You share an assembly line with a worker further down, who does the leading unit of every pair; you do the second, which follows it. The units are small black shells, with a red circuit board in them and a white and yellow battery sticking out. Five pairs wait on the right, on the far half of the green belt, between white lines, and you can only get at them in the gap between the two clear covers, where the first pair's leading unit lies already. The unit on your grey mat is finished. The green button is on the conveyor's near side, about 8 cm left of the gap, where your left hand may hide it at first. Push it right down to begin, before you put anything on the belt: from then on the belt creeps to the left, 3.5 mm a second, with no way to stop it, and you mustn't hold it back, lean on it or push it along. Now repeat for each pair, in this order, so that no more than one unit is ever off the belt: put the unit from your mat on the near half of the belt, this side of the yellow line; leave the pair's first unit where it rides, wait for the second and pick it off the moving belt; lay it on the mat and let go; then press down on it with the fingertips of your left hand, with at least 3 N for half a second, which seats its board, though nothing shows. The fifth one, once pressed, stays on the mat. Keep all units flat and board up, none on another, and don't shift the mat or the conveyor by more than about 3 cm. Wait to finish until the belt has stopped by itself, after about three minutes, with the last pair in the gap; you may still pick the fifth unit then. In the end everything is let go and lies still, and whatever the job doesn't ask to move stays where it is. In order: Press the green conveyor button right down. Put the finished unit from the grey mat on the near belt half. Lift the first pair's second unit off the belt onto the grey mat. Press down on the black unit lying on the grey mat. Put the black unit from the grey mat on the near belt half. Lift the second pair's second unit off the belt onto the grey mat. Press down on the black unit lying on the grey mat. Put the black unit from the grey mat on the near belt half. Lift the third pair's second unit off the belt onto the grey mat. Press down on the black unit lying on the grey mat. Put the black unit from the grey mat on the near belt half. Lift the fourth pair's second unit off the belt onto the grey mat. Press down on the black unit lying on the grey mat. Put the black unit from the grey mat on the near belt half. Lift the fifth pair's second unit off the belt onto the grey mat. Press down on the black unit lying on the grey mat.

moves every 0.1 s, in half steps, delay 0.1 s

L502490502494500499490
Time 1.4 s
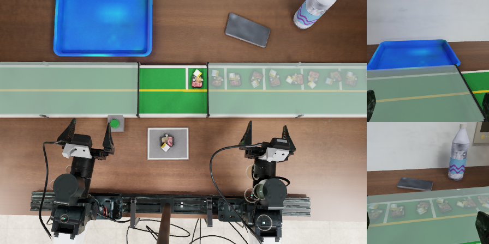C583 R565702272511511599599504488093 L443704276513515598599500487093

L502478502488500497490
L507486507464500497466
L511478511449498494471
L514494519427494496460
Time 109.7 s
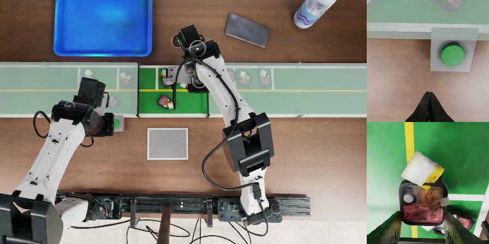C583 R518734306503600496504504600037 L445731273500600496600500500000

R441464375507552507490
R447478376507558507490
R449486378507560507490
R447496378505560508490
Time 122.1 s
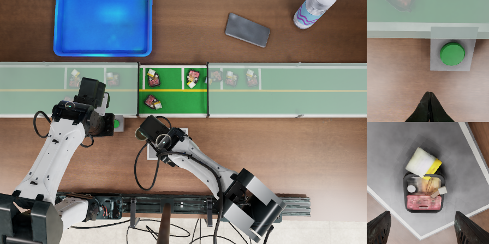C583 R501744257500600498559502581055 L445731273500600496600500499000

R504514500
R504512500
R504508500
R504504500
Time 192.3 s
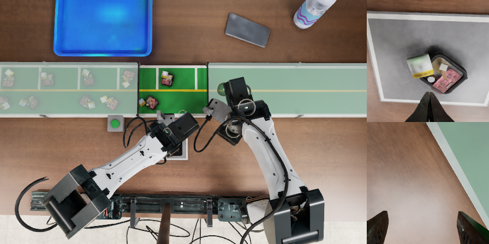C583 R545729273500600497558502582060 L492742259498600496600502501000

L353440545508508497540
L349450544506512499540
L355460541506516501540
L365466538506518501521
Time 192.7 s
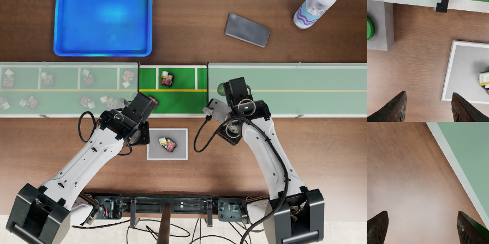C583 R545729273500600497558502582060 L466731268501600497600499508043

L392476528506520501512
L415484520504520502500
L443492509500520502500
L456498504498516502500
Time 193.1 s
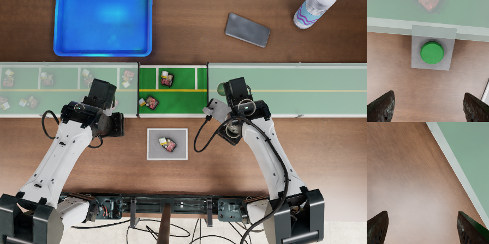C583 R545729273500600497558502582060 L449729273501600498600499506059

L472502500498514502500
L480506500498510502500
L488506495498508502500
L490504497498506502500
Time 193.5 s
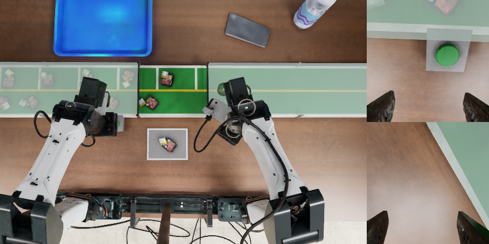C583 R545729273500600497558502582060 L446730273501600496600499502059

L492500499
L492498501
L492496503
L492496503
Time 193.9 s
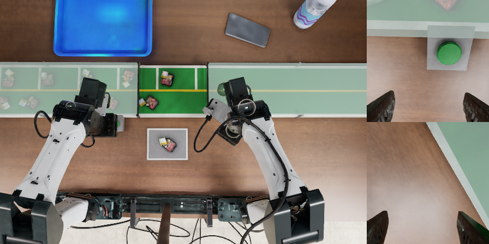C583 R545729273500600497558502582060 L445731272501600495600499501059

L494496501
L496496502
L496498502
L496498502
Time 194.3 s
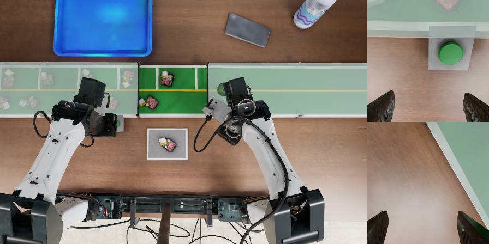C583 R545729273500600497558502582060 L445731273501600495600499500059

L498498500
L498498500
L500498500
hold
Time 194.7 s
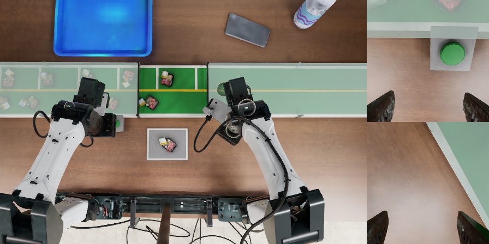C583 R545729273500600497558502582060 L445731273500600496600500499059

hold
hold
hold
hold
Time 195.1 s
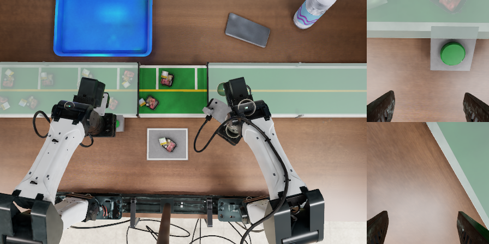C583 R545729273500600497558502582060 L445731273500600496600500499059

hold
hold
hold
hold
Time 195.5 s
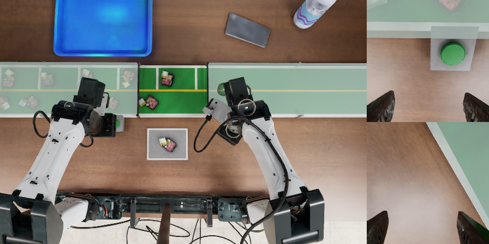C583 R545729273500600497558502582060 L445731273500600496600500499059

hold
hold
hold
hold
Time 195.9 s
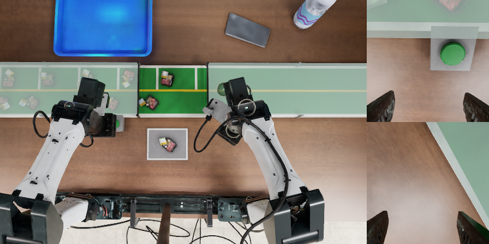C583 R545729273500600497558502582060 L445731273500600496600500499059

done
